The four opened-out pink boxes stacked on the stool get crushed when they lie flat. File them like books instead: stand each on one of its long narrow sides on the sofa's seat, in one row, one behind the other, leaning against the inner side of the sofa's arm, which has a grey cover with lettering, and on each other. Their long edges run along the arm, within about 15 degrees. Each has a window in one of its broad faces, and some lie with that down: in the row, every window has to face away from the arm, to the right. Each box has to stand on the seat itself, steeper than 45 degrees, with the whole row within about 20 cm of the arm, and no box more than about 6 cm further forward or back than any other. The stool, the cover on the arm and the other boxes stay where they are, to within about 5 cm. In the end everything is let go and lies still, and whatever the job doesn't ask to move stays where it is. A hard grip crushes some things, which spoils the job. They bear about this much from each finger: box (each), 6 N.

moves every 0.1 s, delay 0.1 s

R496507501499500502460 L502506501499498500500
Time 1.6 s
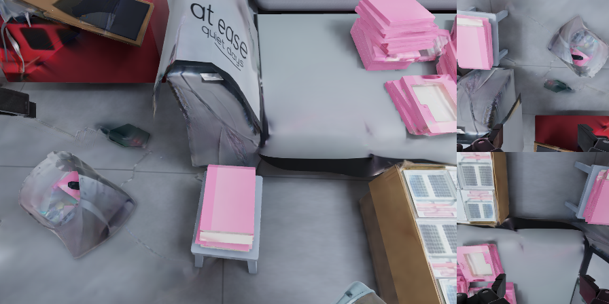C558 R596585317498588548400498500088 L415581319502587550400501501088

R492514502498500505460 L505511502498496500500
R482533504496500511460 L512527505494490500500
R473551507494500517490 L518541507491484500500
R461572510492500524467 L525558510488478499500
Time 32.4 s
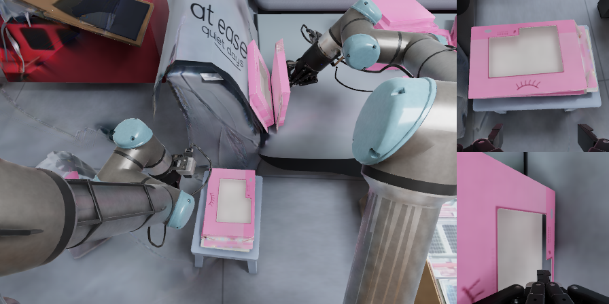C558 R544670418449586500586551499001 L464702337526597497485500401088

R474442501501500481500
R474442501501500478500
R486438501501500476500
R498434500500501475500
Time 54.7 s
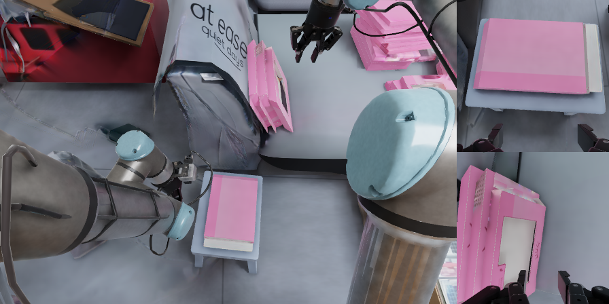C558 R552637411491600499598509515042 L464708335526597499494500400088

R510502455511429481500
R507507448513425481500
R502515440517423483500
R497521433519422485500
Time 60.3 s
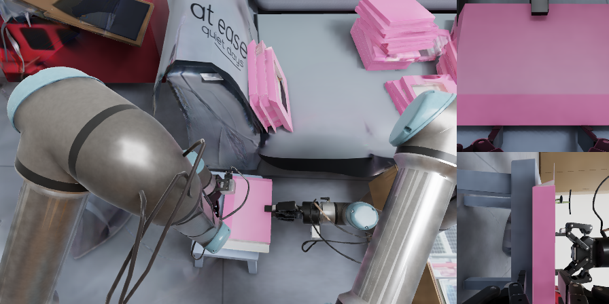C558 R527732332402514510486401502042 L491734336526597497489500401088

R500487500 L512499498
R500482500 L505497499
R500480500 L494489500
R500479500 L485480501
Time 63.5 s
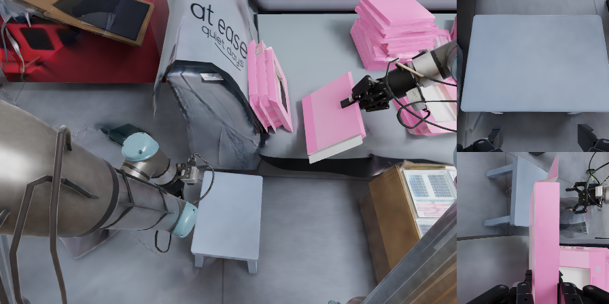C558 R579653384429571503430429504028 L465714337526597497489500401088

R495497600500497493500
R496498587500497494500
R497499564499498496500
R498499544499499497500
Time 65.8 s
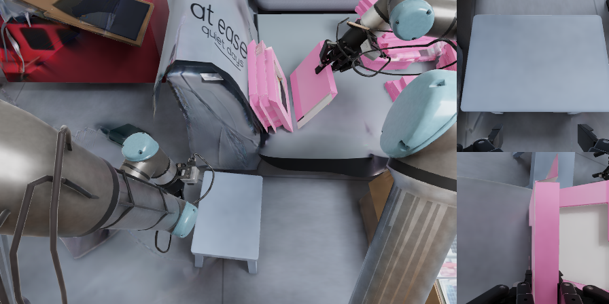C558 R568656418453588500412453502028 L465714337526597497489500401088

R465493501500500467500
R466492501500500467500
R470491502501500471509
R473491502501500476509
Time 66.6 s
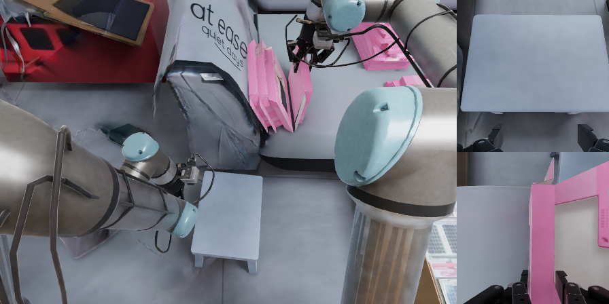C558 R554653418495600500400495502036 L465714337526597497489500401088

R468489501500500496500
R468487501
R473481500
R477477500
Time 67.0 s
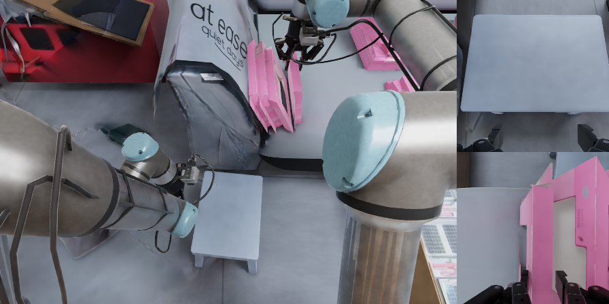C558 R546650418499600500400499502036 L465714337526597497489500401088

R488470499
R497464498
R515459494500499499540
R530455491500499499540
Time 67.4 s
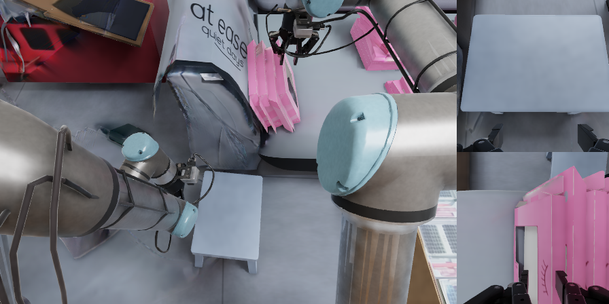C558 R542644418500600499400500502036 L465714337526597497489500401088

R544455487501499500540
R554458485500500500540
R550466486500500500539
R543473487500500500524
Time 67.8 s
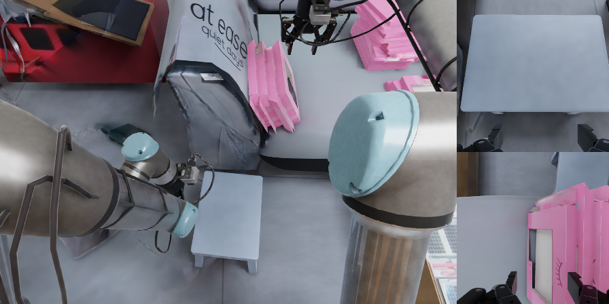C558 R551634416500600500400500501071 L465714337526597497489500401088

R530482491500500500511
R519488494500500500512
R511493496
R506496498
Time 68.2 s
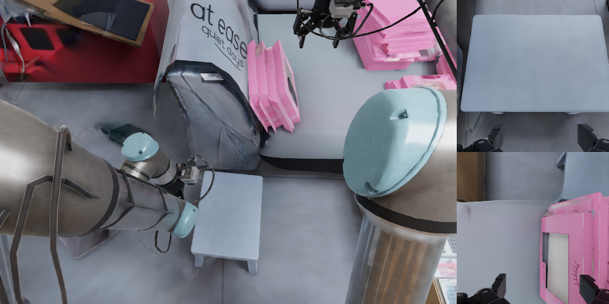C558 R559629413500600499400500502088 L465714337526597497489500401088

R503497499
R502498499
R501498499
hold
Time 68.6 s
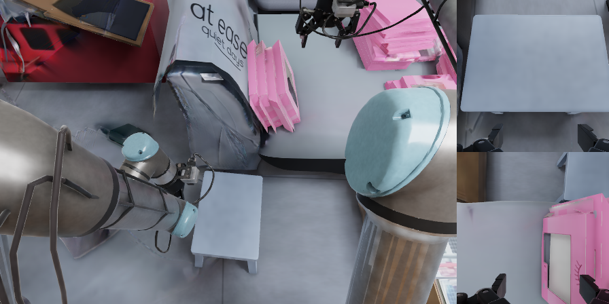C558 R560629413500600499400500502088 L465714337526597497489500401088

hold
hold
hold
hold
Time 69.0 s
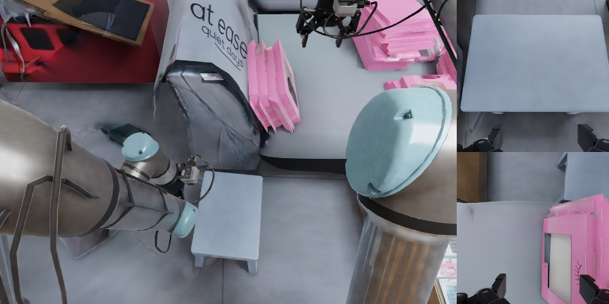C558 R560628413500600499400500502088 L465714337526597497489500401088

hold
hold
hold
hold
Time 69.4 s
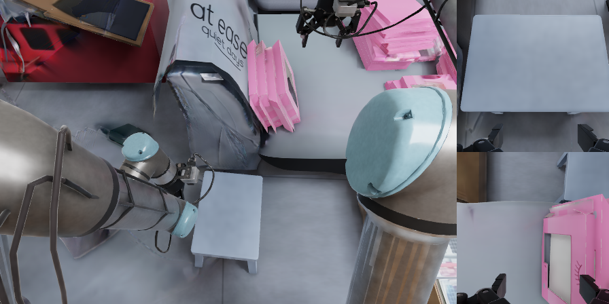C558 R560628413500600499400500502088 L465714337526597497489500401088

hold
hold
hold
hold
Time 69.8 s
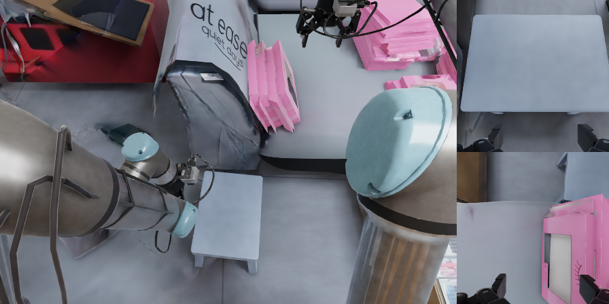C558 R560628413500600499400500502088 L465714337526597497489500401088

hold
hold
hold
hold
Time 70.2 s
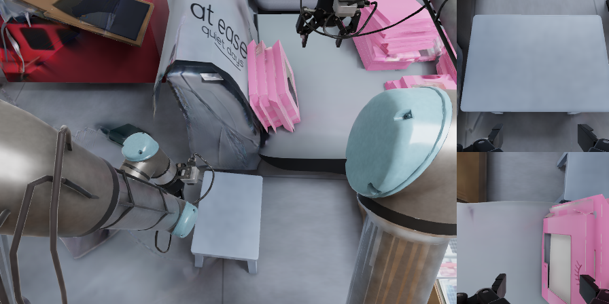C558 R560628413500600499400500502088 L465714337526597497489500401088

done
